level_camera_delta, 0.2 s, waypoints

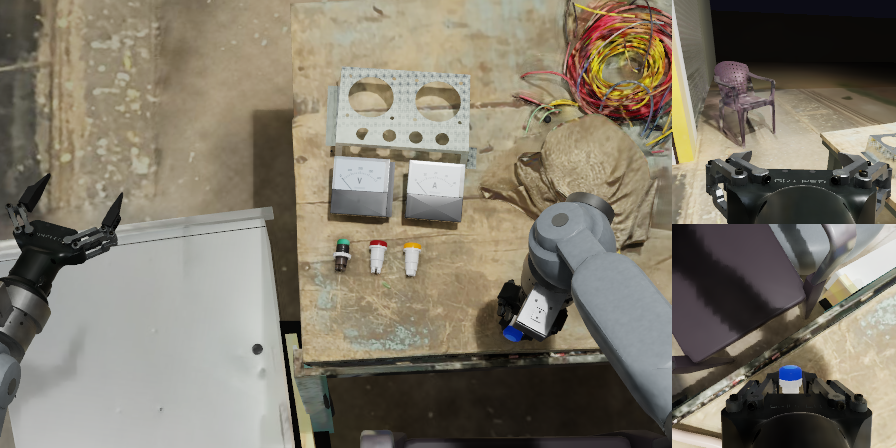R 256 1185 269, -5 99 -11, -87 1 50, 26. L -330 1017 431, 27 26 93, 96 -1 -27, 102. Camera 1227, 0 94 34, 100 0 0

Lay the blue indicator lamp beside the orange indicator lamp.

R499484502501500500474
